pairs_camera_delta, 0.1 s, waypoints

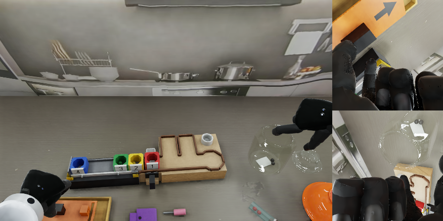R 353 69 657, 3 72 70, 70 48 -52, 60, tips -34 -119 179, -37 -196 180, -13 -137 112, 2 -131 102, 13 -132 90. L -281 233 617, -1 69 72, -5 -72 69, 33, tips -3 130 184, -4 177 182, 2 139 117, 13 138 107, 27 128 86. Camera 682, 1 -73 -68

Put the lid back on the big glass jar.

R: position x=+28 y=-2 z=+5 rotation rx=-0.2 ry=+0.9 rz=+0.8 grip=+4 | L: position x=+0 y=+0 z=+0 rotation rx=-0.5 ry=-0.6 rz=-0.2 grip=+1 thumb thumb_x=+1 thumb_y=+0 thumb_z=+0 index index_x=+0 index_y=+0 index_z=+0
